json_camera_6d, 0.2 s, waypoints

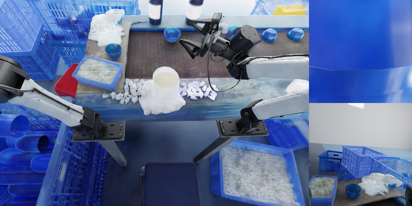R 122 -256 586, -90 -43 0, 41 -85 33, 97. L -618 84 621, -7 40 91, 5 -91 40, 86. Camera 665, 3 -50 -87
{"right": {"position": [0.122, -0.256, 0.586], "rotation": [0.140, -0.301, -0.943, 0.410, -0.850, 0.332], "gripper": 0.097}, "left": {"position": [-0.618, 0.084, 0.621], "rotation": [-0.996, -0.076, -0.038, 0.054, -0.913, 0.404], "gripper": 0.086}}

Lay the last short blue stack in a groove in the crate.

{"right": {"position": [0.122, -0.256, 0.586], "rotation": [0.139, -0.303, -0.943, 0.410, -0.849, 0.333], "gripper": 0.098}, "left": {"position": [-0.632, 0.123, 0.633], "rotation": [-0.999, -0.037, 0.010, 0.038, -0.904, 0.426], "gripper": 0.072}}
